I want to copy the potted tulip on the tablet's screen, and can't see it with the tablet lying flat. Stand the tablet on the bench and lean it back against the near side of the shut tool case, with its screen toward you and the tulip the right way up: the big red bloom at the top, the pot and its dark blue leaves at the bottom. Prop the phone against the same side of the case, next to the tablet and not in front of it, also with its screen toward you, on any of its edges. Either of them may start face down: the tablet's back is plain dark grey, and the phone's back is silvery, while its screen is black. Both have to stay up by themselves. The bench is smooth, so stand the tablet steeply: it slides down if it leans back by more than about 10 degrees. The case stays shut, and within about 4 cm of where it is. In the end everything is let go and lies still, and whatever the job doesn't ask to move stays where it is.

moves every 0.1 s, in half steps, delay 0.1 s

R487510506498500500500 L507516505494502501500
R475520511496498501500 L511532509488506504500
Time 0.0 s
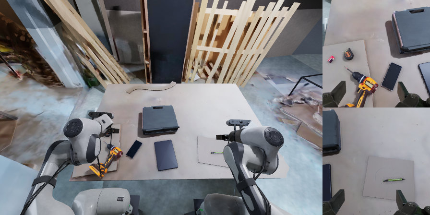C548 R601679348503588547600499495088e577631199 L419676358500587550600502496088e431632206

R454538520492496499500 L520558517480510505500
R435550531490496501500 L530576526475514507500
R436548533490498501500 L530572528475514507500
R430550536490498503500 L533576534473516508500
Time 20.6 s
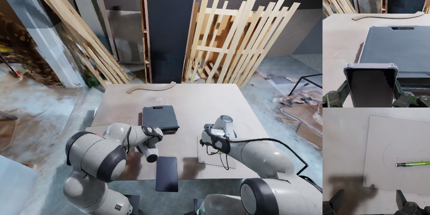C548 R594734360501600500600499496088e583603259 L474741397486553584599502515076e443609294

R499504504 L517490518508504497490
R499502504 L507496509
R499502504 L501500506
R499502504 L499498504
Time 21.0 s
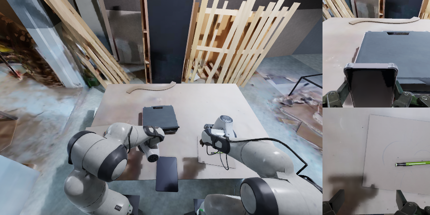C548 R594735359500600499600499496088e583603260 L477739399488550586599501514076e444609294

R499502504 L499498504
R499502504 L499496504
R499502504 L499496504
R499500504 L499496504
R499500504 L499496504
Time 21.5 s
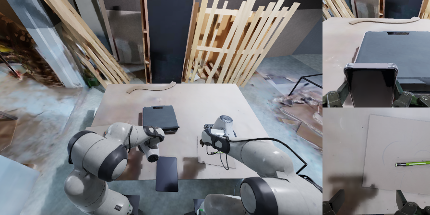C548 R594735360500600499600499496088e583603260 L477739399488550586599501513076e444609294

L499496504
L498498502
hold
hold
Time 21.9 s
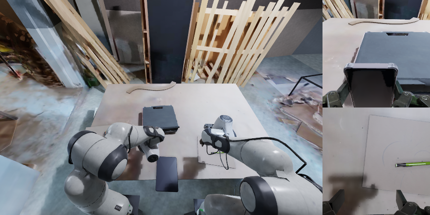C548 R594735360500600499600499496088e583603260 L477739400488549586599500513076e444609294

hold
L496506513
L493514525
L493522535
L492530543
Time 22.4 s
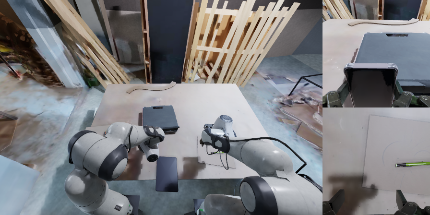C548 R594735360500600499600499496088e583603260 L477739401489549587599500513076e444610296

L490534546
L490534548
L489530542
L491526536
